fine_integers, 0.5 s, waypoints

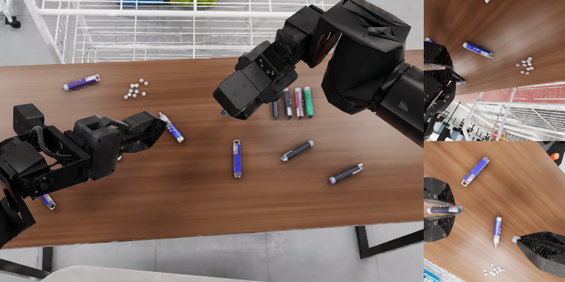R 491 -103 112, -1 31 -95, 76 62 20, 14. L 451 26 135, 45 -69 -56, 61 -23 76, 2. Camera 145 -10 901, 34 -6 -94, -6 -100 5
49052,-10257,11217,-12331,-27066,-4311,1391,45076,2559,13460,19210,10143,1030,249

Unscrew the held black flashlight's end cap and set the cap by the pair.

50351,-15064,9639,-8468,-30230,-3178,0,45472,9379,11542,21474,8418,2059,0
